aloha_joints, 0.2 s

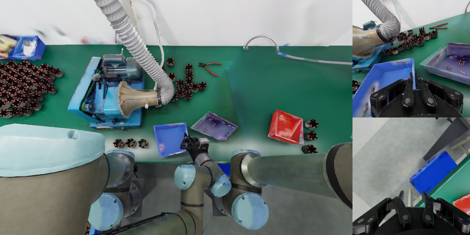R joints -12 -86 121 -126 -90 -55, 41 -721 111, 1 0 -100, 72 70 1, 59. L joints -5 -80 136 -116 -47 74, 295 -53 56, 71 31 -63, 14 -94 -31, 7. Camera 150 6 788, 32 0 -95, 0 -100 0
[-0.079, -1.399, 2.368, -2.020, -0.820, 1.292, 0.08, -0.204, -1.498, 2.105, -2.191, -1.572, -0.957, 0.67]

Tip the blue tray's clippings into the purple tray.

[-0.078, -1.389, 2.373, -2.036, -0.819, 1.293, 0.00, -0.204, -1.498, 2.105, -2.191, -1.572, -0.957, 0.66]
